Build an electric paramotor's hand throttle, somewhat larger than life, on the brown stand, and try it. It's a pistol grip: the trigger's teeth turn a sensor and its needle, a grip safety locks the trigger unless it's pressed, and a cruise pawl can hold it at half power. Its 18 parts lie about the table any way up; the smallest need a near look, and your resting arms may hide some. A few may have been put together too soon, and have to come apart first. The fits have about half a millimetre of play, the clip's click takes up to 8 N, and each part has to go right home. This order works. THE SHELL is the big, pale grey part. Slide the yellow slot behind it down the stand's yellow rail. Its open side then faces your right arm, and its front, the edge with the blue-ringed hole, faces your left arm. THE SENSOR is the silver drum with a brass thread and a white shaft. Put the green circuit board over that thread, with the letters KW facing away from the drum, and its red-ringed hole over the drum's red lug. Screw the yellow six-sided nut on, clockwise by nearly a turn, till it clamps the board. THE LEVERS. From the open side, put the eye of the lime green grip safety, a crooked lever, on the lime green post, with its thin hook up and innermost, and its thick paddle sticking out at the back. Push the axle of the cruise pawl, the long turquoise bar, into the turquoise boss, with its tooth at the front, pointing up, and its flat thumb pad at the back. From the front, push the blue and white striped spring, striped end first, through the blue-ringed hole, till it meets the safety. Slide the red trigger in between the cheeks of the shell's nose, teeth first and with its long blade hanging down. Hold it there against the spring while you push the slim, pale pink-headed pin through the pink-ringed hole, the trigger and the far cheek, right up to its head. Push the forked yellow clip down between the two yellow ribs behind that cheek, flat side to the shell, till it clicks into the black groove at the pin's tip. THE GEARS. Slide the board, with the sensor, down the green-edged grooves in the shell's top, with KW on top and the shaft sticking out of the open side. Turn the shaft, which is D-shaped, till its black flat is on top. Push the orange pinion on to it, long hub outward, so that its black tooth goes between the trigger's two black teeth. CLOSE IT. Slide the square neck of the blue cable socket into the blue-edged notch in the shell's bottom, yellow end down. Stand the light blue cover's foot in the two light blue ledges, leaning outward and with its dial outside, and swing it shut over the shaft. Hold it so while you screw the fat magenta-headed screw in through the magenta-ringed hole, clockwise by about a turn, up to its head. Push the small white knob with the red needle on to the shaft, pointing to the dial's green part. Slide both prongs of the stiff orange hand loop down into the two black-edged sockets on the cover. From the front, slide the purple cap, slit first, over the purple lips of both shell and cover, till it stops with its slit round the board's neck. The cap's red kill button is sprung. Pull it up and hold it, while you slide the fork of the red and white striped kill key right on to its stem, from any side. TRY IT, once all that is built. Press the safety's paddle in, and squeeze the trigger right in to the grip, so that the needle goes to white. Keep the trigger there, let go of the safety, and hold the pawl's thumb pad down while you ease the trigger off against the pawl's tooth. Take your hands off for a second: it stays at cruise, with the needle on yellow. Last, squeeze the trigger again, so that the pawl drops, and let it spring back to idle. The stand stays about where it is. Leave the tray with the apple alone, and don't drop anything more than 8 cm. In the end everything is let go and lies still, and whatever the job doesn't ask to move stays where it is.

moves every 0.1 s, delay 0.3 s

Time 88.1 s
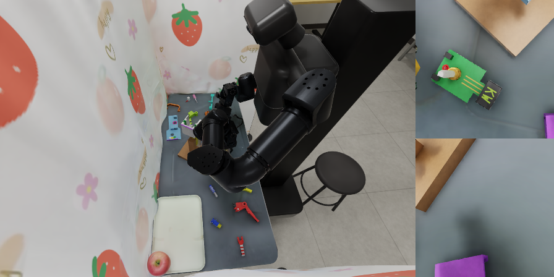C556 R516718417474583451595531502060e606654478 L524711372500600499596500528027e517624307

R517513481489507490500 Le493490503
R515512483490507491500 L498500499
R511509488493505493500e495501510
R506509490496503496500e488504517
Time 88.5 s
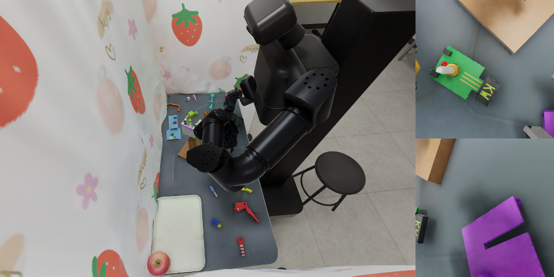C556 R524722408480577439598514486060e607653478 L525711372500600500596500528027e516623307

R502510492499500499500
R500508492499501499500
R500506493499501499500
R500505493498501499500e488505510
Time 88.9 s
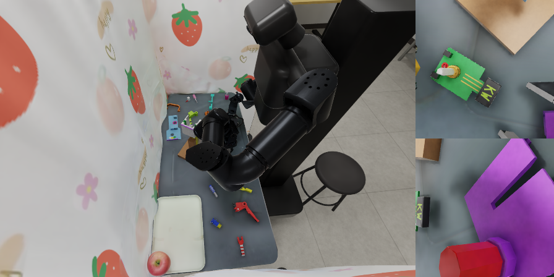C556 R528726403482572433597504478060e606653479 L524711372500600500596500528027e516622307

R500505494e486505513
R500506496500499499500 Le496495502
R500505494 Le496494502
R499504497499501499500
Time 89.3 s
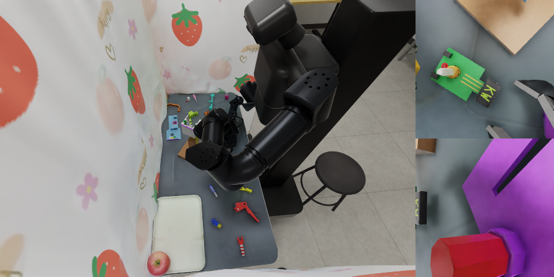C556 R528728400482571432597502476060e604655479 L524711372500600500596500528027e515622308

R499501499e494502507
Re494501508
hold
hold
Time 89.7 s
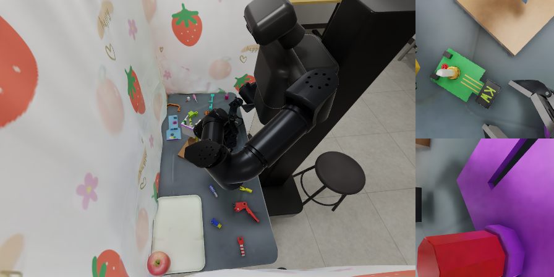C556 R528730398483570431597500475060e602656480 L524711372500600499596500528027e515621308

hold
hold
hold
hold
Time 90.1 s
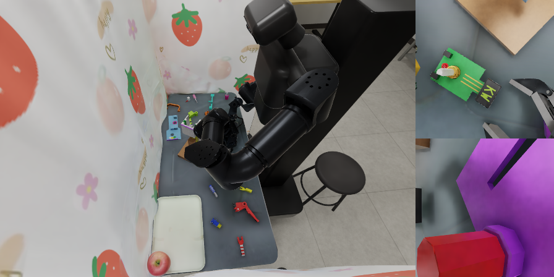C556 R528730398483570431597500475060e601656481 L524711372500600500596500528027e515620308

R499504494501500500500
R498507489502500500500
R498505489
R498505491e489506501
R498506493e488505504
R498506495
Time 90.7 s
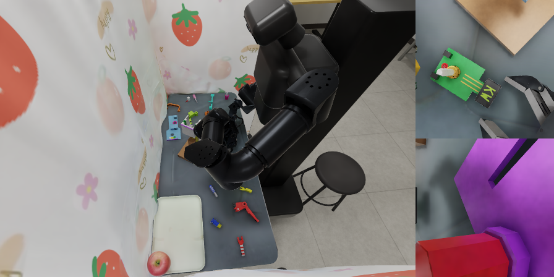C556 R528732396483571432597500475060e599657480 L524711372500600500596500528027e515620308

R498504496
R499505495
R499504493
R499504494e490504503
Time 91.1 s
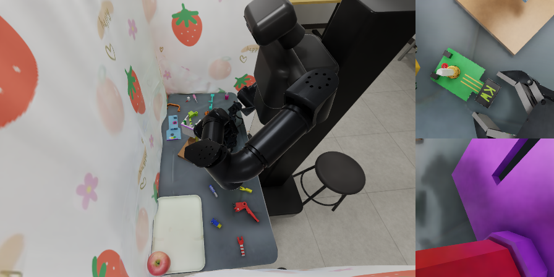C556 R527734394482572432597500475060e596659480 L524711372500600500596500528027e515620308

R499502496e491503505
R499501500
hold
hold
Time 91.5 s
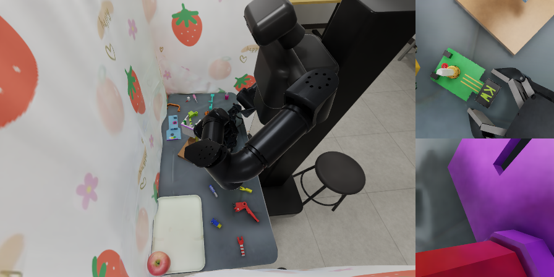C556 R527735391482571432597500475060e594660480 L524711372500600500596500528027e515620308

R501500500501500500460
R501500500501500500460
R500500499500500500460
R500500500500500500464
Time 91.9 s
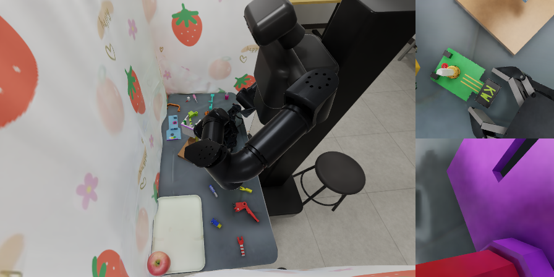C556 R526736392482572433597501475054e593660481 L524711372500600500596500528027e515620308

R500500500500500500464
R500500500500500500464
hold
hold
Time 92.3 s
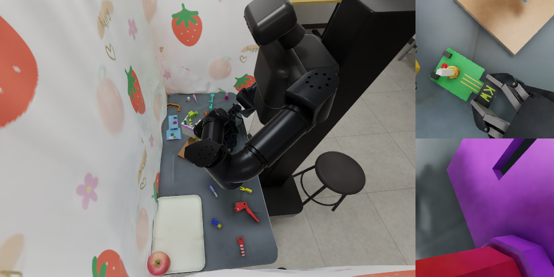C556 R526736392482572433597501475038e593660481 L524711372500600500596500528027e514620308

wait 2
L500505504
L499509508
L500510508
L500508506
L500507505500500499490
L500507504
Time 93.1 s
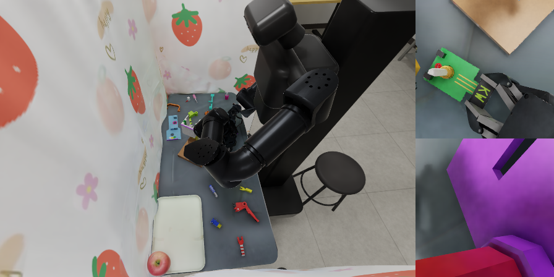C556 R526736392482572433597501475038e593660481 L524713374500600500596500528027e514622310

L500507504
L500507504
L501506504
L501503502
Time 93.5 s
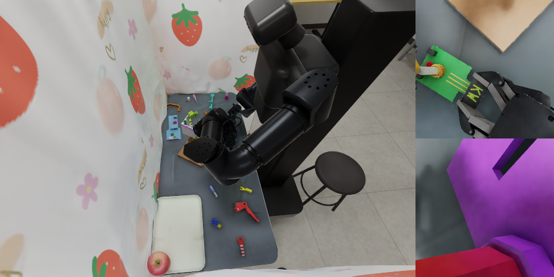C556 R526736392482572433597501475038e593660481 L524715377500600500596500527027e513623312

hold
hold
hold
L500503499
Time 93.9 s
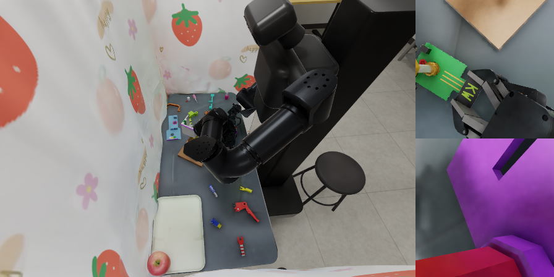C556 R526736392482572433597501475038e593660481 L524717378500600500596500527027e513625314

L500504499
L501505500
L501505500
L501505500
L500505500
